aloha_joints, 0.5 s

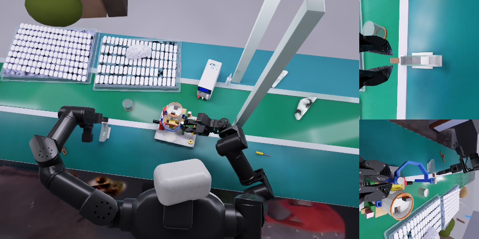R joints -18 -25 25 -121 7 49 65, 433 3 219, 21 78 -60, 98 -21 6, 10. L joints -85 66 -105 -72 -79 -49 -8, 486 475 92, 27 -1 -96, 5 100 0, 24. Camera 49 -5 1389, 34 2 -94, 5 -100 0
[-1.478, 1.145, -1.826, -1.258, -1.377, -0.862, -0.134, 0.26, -0.310, -0.433, 0.434, -2.119, 0.123, 0.858, 1.129, 0.10]

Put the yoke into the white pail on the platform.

[-1.478, 1.145, -1.826, -1.258, -1.377, -0.862, -0.134, 0.27, -0.506, -0.286, 0.489, -1.827, 0.389, 0.865, 1.370, 0.00]
